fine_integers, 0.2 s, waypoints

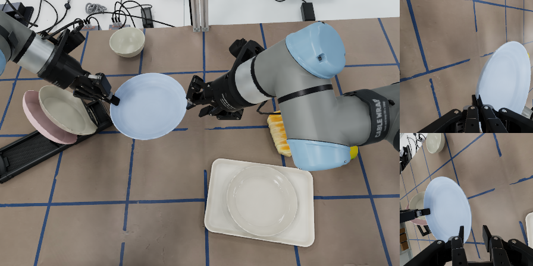R 476 10 270, 21 57 -80, -27 -75 -60, 34. L 537 229 221, -11 -59 -80, -14 -79 60, 3. Camera 173 -15 785, 42 3 -91, -2 -100 -4
47583,984,27035,-24615,4263,-1502,3373,53728,22878,22067,24895,-2165,-789,311

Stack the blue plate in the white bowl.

47644,1122,26985,-24612,4287,-1499,3402,53710,22390,21934,24847,-2116,-749,0
